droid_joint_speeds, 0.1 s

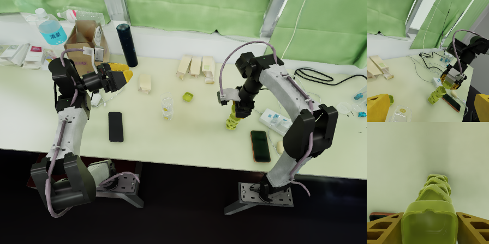R joints 21 101 92 -82 -9 -73, 289 -172 155, -7 14 -99, 100 7 -6, 43. L joints 18 63 45 18 78 -32, 297 233 334, 49 -87 0, -74 -42 52, 78. Camera -161 25 852, 48 1 -88, 7 -100 2

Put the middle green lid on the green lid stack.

[-0.06, -0.03, -0.12, 0.10, -0.01, -0.07, 0.65, 0.00, 0.00, 0.00, 0.00, 0.00, 0.00, 0.17]
